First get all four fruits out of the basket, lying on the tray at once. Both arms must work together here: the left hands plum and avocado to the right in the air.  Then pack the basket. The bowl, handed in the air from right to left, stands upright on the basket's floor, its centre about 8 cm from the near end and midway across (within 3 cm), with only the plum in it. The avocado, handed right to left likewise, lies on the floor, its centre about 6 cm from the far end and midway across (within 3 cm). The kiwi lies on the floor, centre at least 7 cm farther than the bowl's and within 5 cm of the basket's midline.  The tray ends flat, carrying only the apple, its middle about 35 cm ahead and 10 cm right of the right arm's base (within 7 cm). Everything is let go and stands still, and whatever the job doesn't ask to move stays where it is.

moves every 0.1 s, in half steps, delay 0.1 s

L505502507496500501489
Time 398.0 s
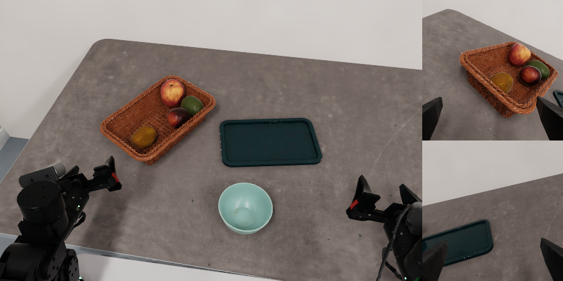C551 R587635337505514599596526492088 L440644357512527596593462499088

L510502515492502499489
L521500531486502498493
L528494544482504499500
L534494554478504499500
L537494560475504497500
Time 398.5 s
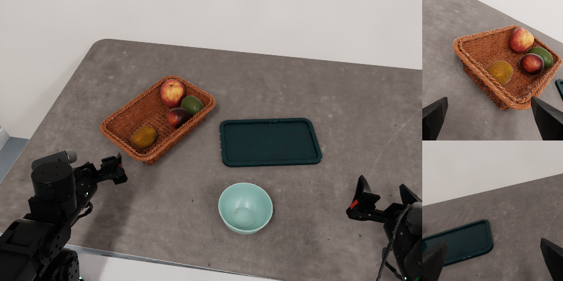C551 R587635337505514599596526492088 L445647362515541590593462502078

L539500561473504498500
L539504559471504498500
L540506557471506498500
L542508555467506497500
L544512552465508497500
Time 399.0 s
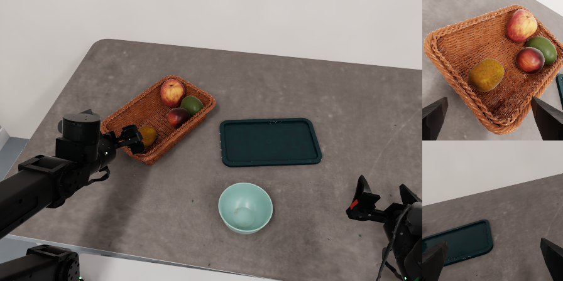C551 R587635337505514599596526492088 L453647376518561577592463508078

L541516551465506499500
L541518549465506499500
L541518549464508499500
L541518549464508499500
L541518547464508499500
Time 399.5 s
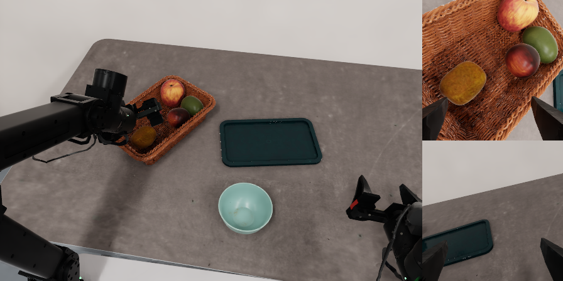C551 R587635337505514599596526492088 L463649391523578558592464513078

L538520541464506499500
L535518533467506498500
L527518522474504500500
L523516517478504501500
L518514516480504501500
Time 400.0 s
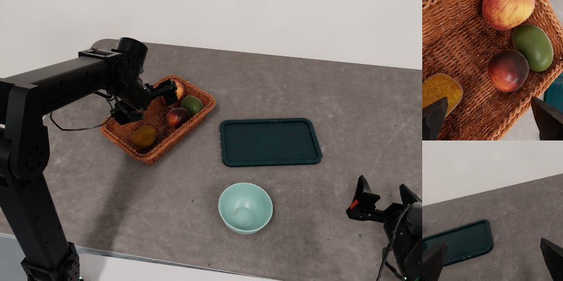C551 R587635337505514599596526492088 L470651401526589539592466517078

L516514512482504501500
L513514506486504500500
L511514505488502502500
L509512505490502501500
L509512505490502501500
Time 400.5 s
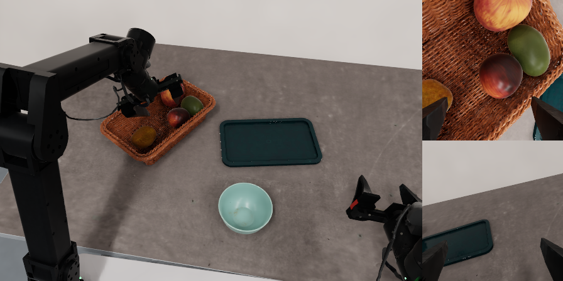C551 R587635337505514599596526492088 L473652405527592530592467519078

L511512507488502502500
L511512507488504500500
L508512499492502501500
L503512495494502501500
L501512496
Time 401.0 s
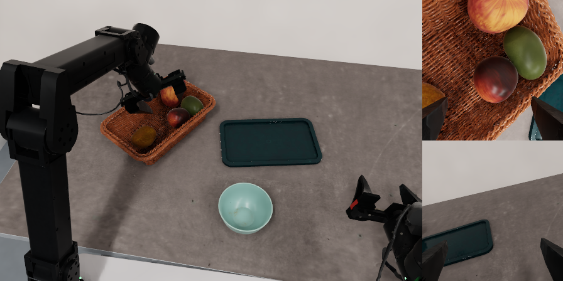C551 R587635337505514599596526492088 L475652407527593525592467520078

L501510496
L501512496
L501512496
L502508498
L502506498
hold
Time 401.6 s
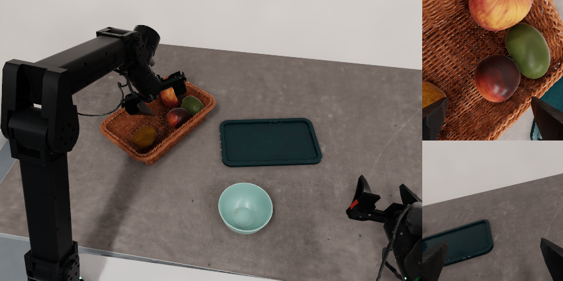C551 R587635337505514599596526492088 L475653406527593524593468520078

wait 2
L500502500501504496500
L502504502503510494500
L505508503504518485500
L507510507507524481500
L514524510506522483500
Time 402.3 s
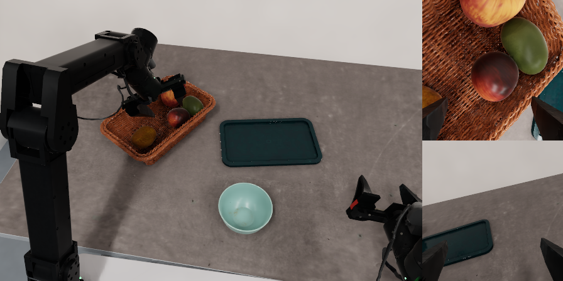C551 R587635337505514599596526492088 L476655406534591522592463513078

L520538513506516487500
L526550515503508494500
L529552518
L529544516
L520536513
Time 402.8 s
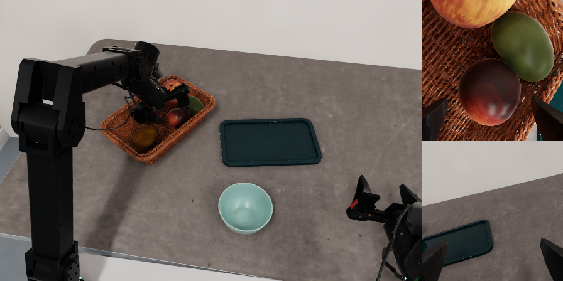C551 R587635337505514599596526492088 L481665409542589520590457503078

L512524511
L507518509
L503508506502498500460
L501504504502498500460
L499500504502498500460
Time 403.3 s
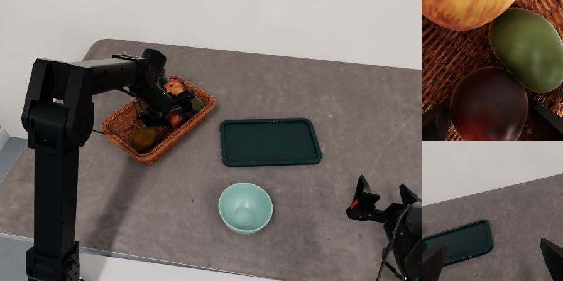C551 R587635337505514599596526492088 L483670410542588520590456503063

L499498504500498500460
L498498502500498500460
L498500502500498500460
L498486502
L498470502
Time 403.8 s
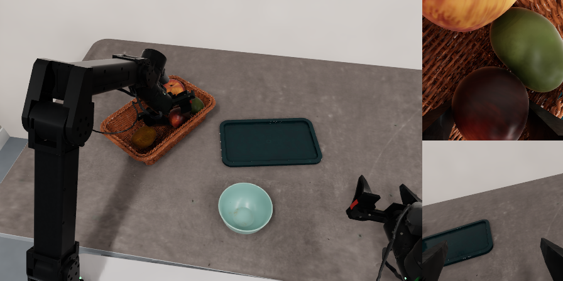C551 R587635337505514599596526492088 L483670410542588521590456503059

L498432500
L498400500
L500404500
L497426494
L497466490
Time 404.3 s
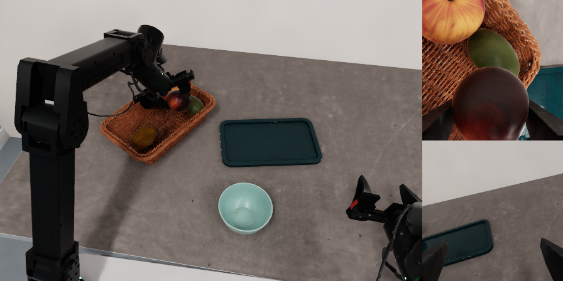C551 R587635337505514599596526492088 L484654412542588522590456503059

L497486492
L499496496
hold
L500496500
hold
hold
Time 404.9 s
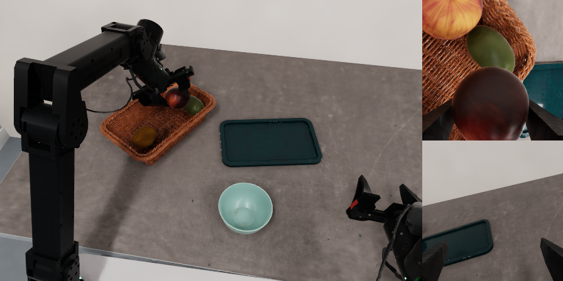C551 R587635337505514599596526492088 L483651411542588521590456504059

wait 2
R493500505496496501500 L503496495504504497490
R485500510492494503500 L509496491508508497490
R469494521485486506500 L520494485518516496490
R457490528479482507500 L529492480525524492490
R450488533473478510500 L537488475531530490490
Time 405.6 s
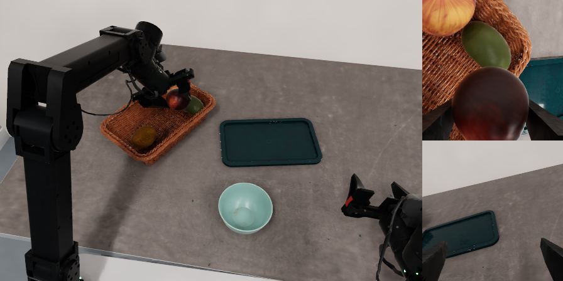C551 R583636340498524597596528495088 L485650408544586523589455497059

R446490536471476512500 L539486474535532489490
R442492536469476512500 L541486474537532489490
R440496537469476512500 L541484476537532489490
R440498535467474511500 L539484476537532491490
R442498534467474511500 L539484474537532491490
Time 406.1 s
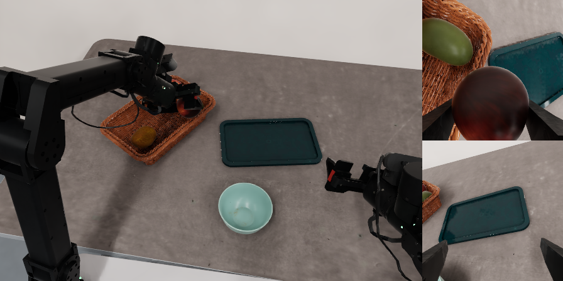C551 R571634349478545587593535505088 L492648400557576531582453466059

R442498532467474511500 L541484472535532489490
R442500530467474513500 L541482474535532489490
R440500531465474513500 L539482472537532489490
R440500531465474511500 L538482470537534489490
R442498530465474511500 L540482470537534489490
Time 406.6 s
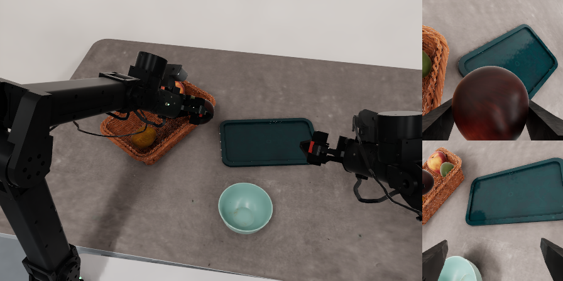C551 R558633357458563566588546512088 L500646393569563534567459438059

R441500528465474511500 L540482470537532489490
R441500526465474511500 L540482468537532489490
R441502524465472511500 L538482468537532489490
R443502524465472511500 L538482468537532489490
R443502524463472511500 L538482466537532489490
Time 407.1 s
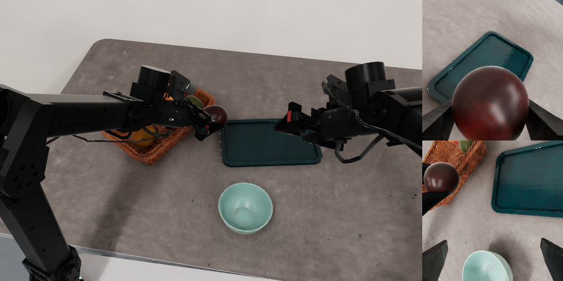C551 R545632366442572538581557515088 L508644386581550530547474416059

R444500522465474509500 L538480466535532489490
R450502517469476508500 L534482469531528490490
R461504509475482508500 L525486476525522492490
R471504506478484505500 L519492479522518495490
R475504506480486505500 L518494481518516496490
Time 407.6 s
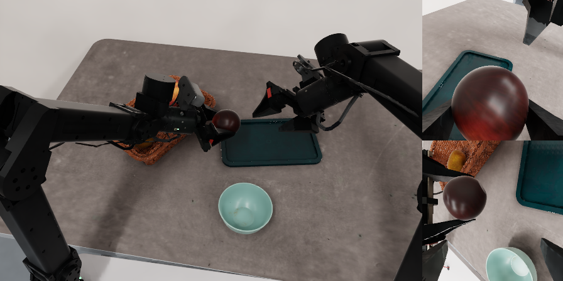C551 R534631373433573511574566514088 L515641380589538523529491405059

R476504503482488504500 L516496484514516496490
R480506501484490504500 L512498486512512496490
R482504501486490504500 L512498488510510497490
R486504500490492503500 L511498488510510497490
R486506498490494503500 L509498489508510497490
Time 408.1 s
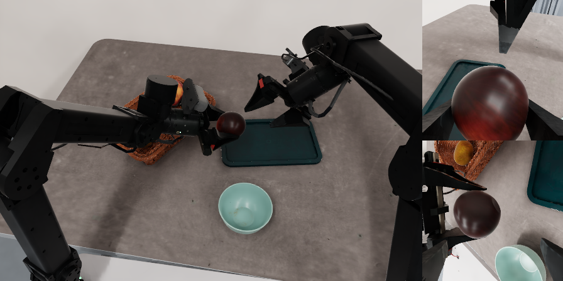C551 R530631376430572500571569513088 L518640378592535519521499402059

R484506500488494504500 L509498489508510497490
R484506502488492504500 L511500488508508497490
R490508497490494501500 L509500491506506497490
R493506495494496501500 L505502493504504497490
R495504495 L501502496
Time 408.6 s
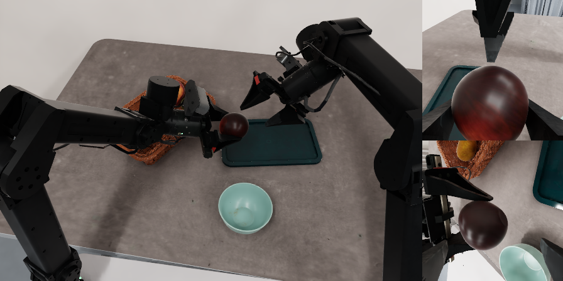C551 R528631377429571494570571512088 L519639376593532517517503401059

R495506497 L501502496
R495508497 L501502496
R495508497 L501502496
R497504496 L501502496
hold
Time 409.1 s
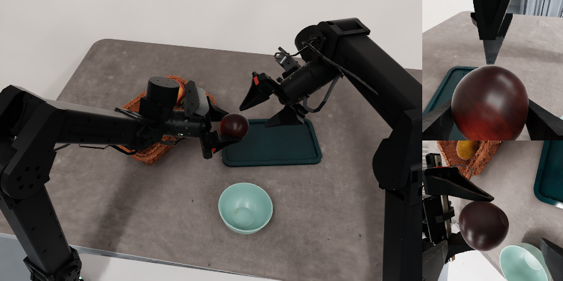C551 R528631376429570493569571512088 L519639376593532516516503401059

hold
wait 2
R492502499
R486504498
R471512496
R463516493
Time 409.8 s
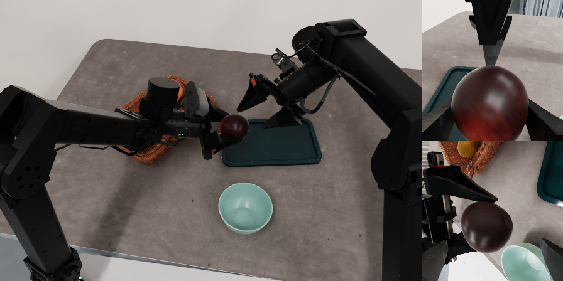C551 R525632376429570492569571512088 L519639376593532516516503401059

R463516495
R470514500
R480514503
R486514502
R490512503
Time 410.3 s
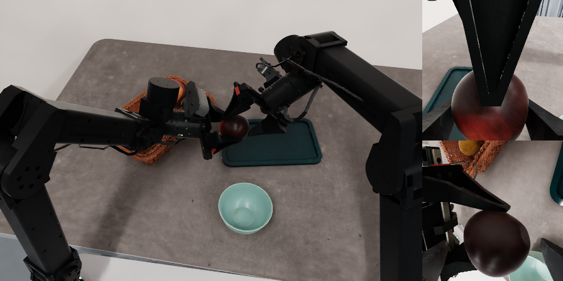C551 R518636374429569491568572512088 L519639376593532516516503401059

R490510503
R490510503
R494508503
R494508503
R494510503
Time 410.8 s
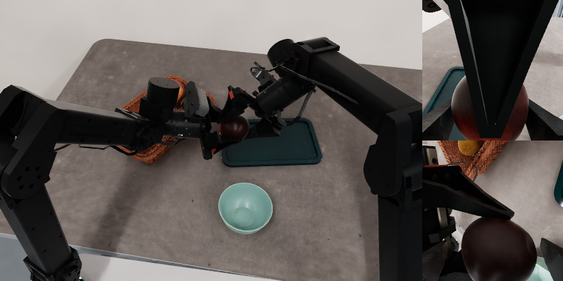C551 R515639374429569491568572512088 L519639376593532516516503401059

R496506503502502498460
R501502504502502498460
R503500504502502498460
R500498502502502500460
R500498502502502500460
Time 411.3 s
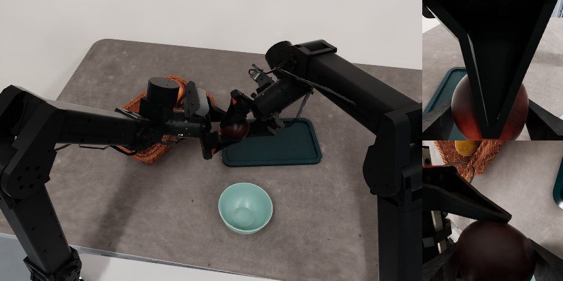C551 R515640374429570491569571512060 L519639376594531516516503401059

R500498502502502500460
R501498504
hold
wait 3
L500502500498500500530
L500502500498500500530
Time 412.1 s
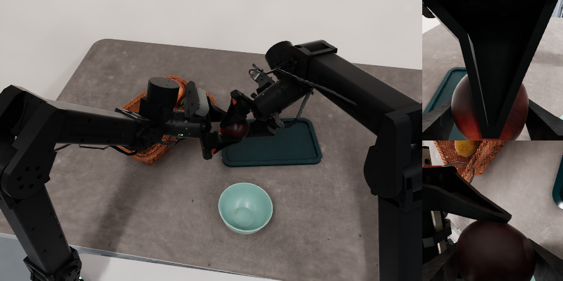C551 R515640374429570492569571512060 L519639376594531516516504401061

L500500500500500500525
R501500496 L500498502500500500507
R501502496
R501502496
R501502496
